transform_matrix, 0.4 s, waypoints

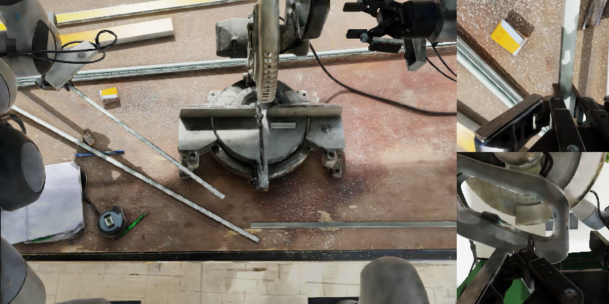R 588 -263 420, 2 100 0, -100 2 0, 65. L 630 421 124, 1 3 -100, -79 61 2, 13. Camera 29 -13 1097, 38 0 -93, -2 -100 0
right matrix: -0.002 -1.000 0.017 0.588 -0.004 0.017 1.000 -0.263 -1.000 0.002 -0.004 0.420; gripper: 0.065
left matrix: -0.608 -0.794 0.006 0.630 -0.793 0.608 0.034 0.421 -0.031 0.016 -0.999 0.124; gripper: 0.013

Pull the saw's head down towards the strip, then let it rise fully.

right matrix: -0.002 -1.000 0.016 0.588 -0.004 0.016 1.000 -0.263 -1.000 0.002 -0.004 0.420; gripper: 0.064
left matrix: -0.618 -0.786 -0.011 0.620 -0.786 0.618 -0.008 0.416 0.013 0.003 -1.000 0.129; gripper: 0.000
